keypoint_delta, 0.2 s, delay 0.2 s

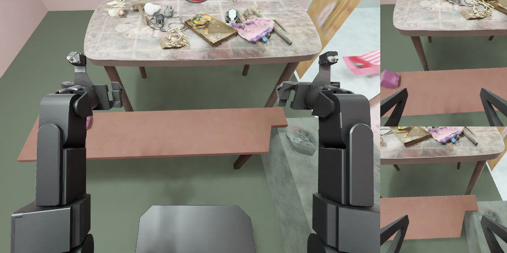R 315 385 346, 0 58 82, 100 0 -1, 99. L -258 387 346, 1 58 81, 100 -1 -1, 99. Base. Camera 529, 0 87 49, 100 0 0

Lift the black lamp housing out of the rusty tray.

R500500500500500500500500500 L500500500 B520500501
